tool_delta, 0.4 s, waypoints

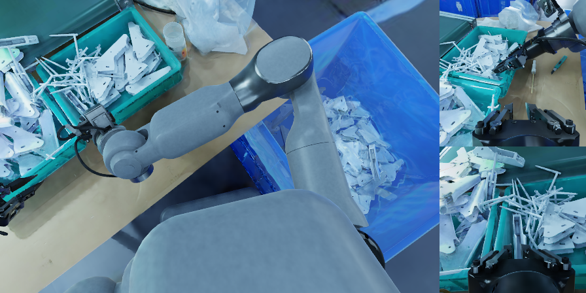R -368 768 275, -62 61 50, 72 19 67, 14. L -417 676 85, 44 64 63, 82 0 -57, 21. Camera 857, 0 97 24, 100 0 0

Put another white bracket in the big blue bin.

R500501526500500500501 L500500500500500500501
